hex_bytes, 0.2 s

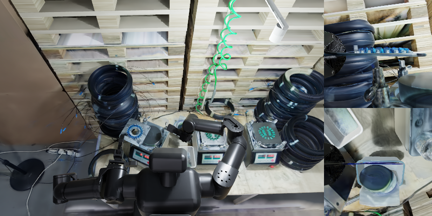R 179 1289 638, 16 90 41, 45 -44 78, 1. L -269 1189 585, 7 -1 100, -12 99 1, 4. Camera 1518, 0 82 57, 100 0 0

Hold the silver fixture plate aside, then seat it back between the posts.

800800800800800800FFF6AB83979F7D37EF7AFFFF
